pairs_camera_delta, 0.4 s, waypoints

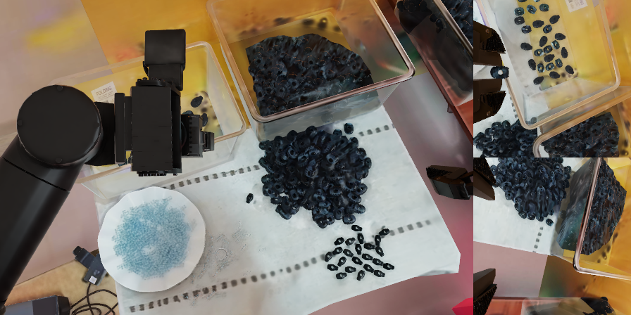R 334 -8 765, -28 -15 95, 84 -52 17, 82. L -80 -22 766, 4 4 100, 100 -1 -4, 16. Camera 879, 0 -38 -92

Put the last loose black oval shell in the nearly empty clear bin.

R: position x=+1 y=+1 z=+0 rotation rx=-0.4 ry=+0.5 rz=+0.5 grip=-1 | L: position x=-81 y=-28 z=+59 rotation rx=-1.6 ry=-3.9 rz=-11.2 grip=-16
